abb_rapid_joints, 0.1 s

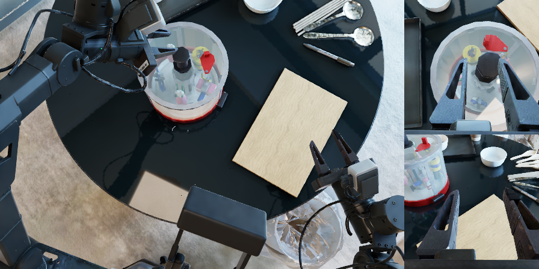R joints 13 86 -30 -71 27 -13, 421 -175 241, 75 64 -17, 65 -76 0, 44. L joints -10 93 -94 18 -27 30, 495 182 274, 54 -59 -61, -74 -67 -1, 31. Camera 239 19 960, 15 6 -99, 34 -94 0
T_ROB_R: MoveAbsJ [13.1,85.7,-30.2,-71.0,27.4,-13.1], vmax, fine, tool0;
T_ROB_R: g_MoveTo 44.1;
T_ROB_L: MoveAbsJ [-10.0,92.8,-94.3,17.8,-26.9,30.1], vmax, fine, tool0;
T_ROB_L: g_MoveTo 31.2;

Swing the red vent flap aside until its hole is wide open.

T_ROB_R: g_MoveTo 44.7;
T_ROB_L: MoveAbsJ [-16.4,90.0,-91.2,12.7,-14.8,22.1], vmax, fine, tool0;
T_ROB_L: g_MoveTo 30.6;
